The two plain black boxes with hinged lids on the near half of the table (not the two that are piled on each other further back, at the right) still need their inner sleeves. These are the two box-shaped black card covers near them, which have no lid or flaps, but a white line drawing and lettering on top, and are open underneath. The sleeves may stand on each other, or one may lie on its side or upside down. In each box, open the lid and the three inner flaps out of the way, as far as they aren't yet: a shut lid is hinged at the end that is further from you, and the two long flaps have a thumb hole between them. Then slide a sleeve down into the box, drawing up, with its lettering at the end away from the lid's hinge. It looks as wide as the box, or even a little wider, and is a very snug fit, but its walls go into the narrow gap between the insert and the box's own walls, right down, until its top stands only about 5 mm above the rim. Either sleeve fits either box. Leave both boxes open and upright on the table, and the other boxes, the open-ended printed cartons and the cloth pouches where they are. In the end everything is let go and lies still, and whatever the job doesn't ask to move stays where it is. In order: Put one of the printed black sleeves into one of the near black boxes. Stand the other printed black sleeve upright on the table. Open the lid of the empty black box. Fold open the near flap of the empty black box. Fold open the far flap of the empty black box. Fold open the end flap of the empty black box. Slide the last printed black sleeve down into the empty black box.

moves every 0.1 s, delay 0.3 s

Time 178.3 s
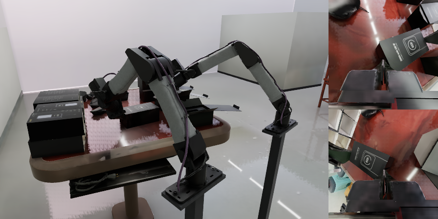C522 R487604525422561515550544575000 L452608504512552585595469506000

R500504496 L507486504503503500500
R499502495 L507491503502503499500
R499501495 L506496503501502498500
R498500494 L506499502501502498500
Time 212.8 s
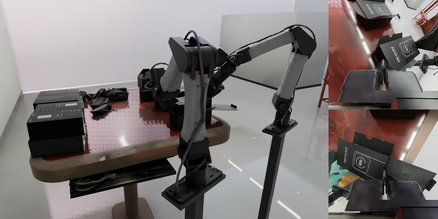C522 R551596521442576528568528567000 L514593504526538589590457492000

R493509497498499502500 L502517501
R493507497498499502500 L501519501497500501500
R493507497498499502500 L500522500496500501500
R493507497498499502500 L500522500495500501500
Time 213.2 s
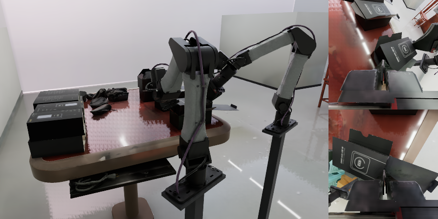C522 R552600521442577528569528567000 L514592504526537589590458491000

R493505497498499502500 L500522500495500501500
R494504497498499502500 L500522500495500501500
R494504497 L500522499495500501500
R494503497 L501522499494500500500
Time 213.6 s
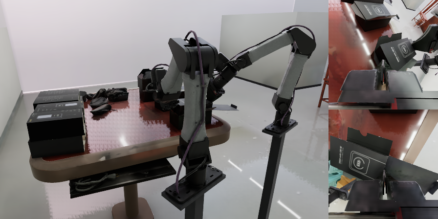C522 R552601521442576528568528567000 L514593504526536590590458490000

R494503497 L501522499494500500500
R494503497 L501522499494500500500
R494503497 L501522499494500500500
R494502497 L501522499494500500500
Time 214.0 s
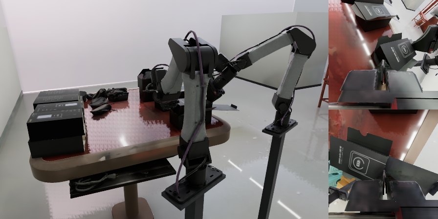C522 R552601521441576528568528567000 L514593505526536590590459490000

R494502497 L501522499494500500500
R494502497 L501522499494500500500
R494502497 L501522499494500500500
R494502497 L501522499494500500500
R494502497 L501522499494500500500
R500500500500500500500 L500500500500500500500
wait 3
R507500501499500499500 L497496498
R514500501 L493491497500501500500
R514494503 L491490495
R512489503 L487493495498499500500
R510488505 L483497495497497500500
R510483505502500497500 L480493497496495501500
R509475506503500497500 L478486499496494502500
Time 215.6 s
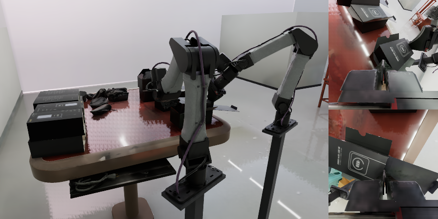C522 R553600521439575526568531567000 L516589504530533589589458485000

R509476507503501497500 L477487501497493503500
R508481507503501497500 L477492501497493503500
R510489506503501495500 L478503500496493502500
R511493506503501495500 L479507499495493502500
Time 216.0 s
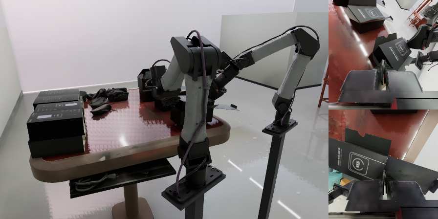C522 R553597521438574525567533567000 L517584503532532589589457483000

R510492507503501495500 L478507500495493502500
R510493506503501495500 L478506500496493502500
R510495506503501495500 L479506501496493503500
R513501505502501494500 L484506501497494503500
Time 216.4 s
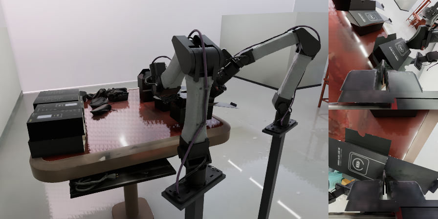C522 R553595521437574525566533567000 L517584503533532589589457483000

R516509504502501492500 L487506501498495503500
R516513503501501491500 L489506501498496503500
R515515502500502491500 L491506501498496502500
R513513502500502492500 L492505501499496502500
